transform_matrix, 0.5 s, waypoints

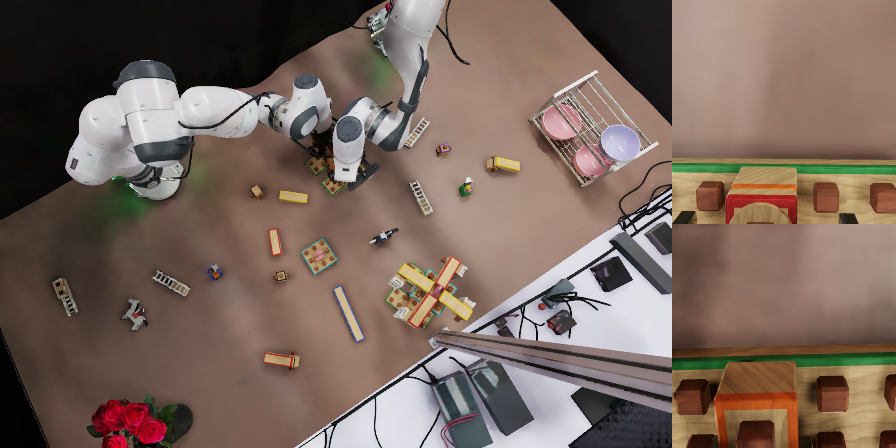R 243 32 43, 27 2 -96, -10 99 0, 32. L 345 41 65, -1 0 -100, 11 -99 0, 66. Camera 724 -233 1329, -19 12 -97, 53 85 0
right matrix: -0.957 -0.101 0.271 0.243 -0.098 0.995 0.024 0.032 -0.272 -0.004 -0.962 0.043; gripper: 0.032
left matrix: 0.994 0.107 -0.005 0.345 0.107 -0.994 -0.003 0.041 -0.006 0.002 -1.000 0.065; gripper: 0.066

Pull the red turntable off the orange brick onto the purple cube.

right matrix: -0.957 -0.100 0.272 0.243 -0.098 0.995 0.024 0.031 -0.273 -0.004 -0.962 0.044; gripper: 0.000
left matrix: 0.994 0.109 -0.002 0.345 0.109 -0.994 -0.004 0.040 -0.003 0.003 -1.000 0.064; gripper: 0.022
